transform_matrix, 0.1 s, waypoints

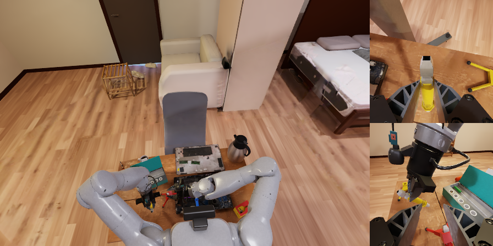R 273 144 227, 16 88 -45, 98 -18 0, 31. L 228 253 136, -40 -11 -91, -25 97 -1, 18. Camera -90 41 1251, 66 -3 -75, -9 -100 -3
right matrix: 0.080 0.984 0.159 0.273 0.447 -0.178 0.877 0.144 0.891 0.000 -0.454 0.227; gripper: 0.031
left matrix: -0.881 -0.253 -0.400 0.228 -0.226 0.967 -0.115 0.253 0.416 -0.011 -0.909 0.136; gripper: 0.018

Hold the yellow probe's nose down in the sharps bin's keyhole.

right matrix: 0.078 0.985 0.154 0.273 0.450 -0.173 0.876 0.143 0.890 0.001 -0.457 0.226; gripper: 0.032
left matrix: -0.806 -0.387 -0.449 0.237 -0.336 0.922 -0.192 0.251 0.488 -0.004 -0.873 0.149; gripper: 0.000
